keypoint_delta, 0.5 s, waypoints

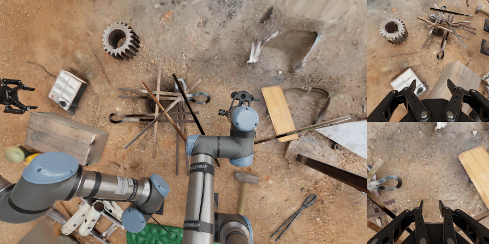R 100 842 35, -1 100 8, 97 3 -23, 46. L -789 646 106, 35 94 -1, 30 -12 -95, 87. Camera 956, -16 99 0, 99 16 0

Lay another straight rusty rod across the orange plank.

R338511464496500469479497551 L500500500500501500500500500
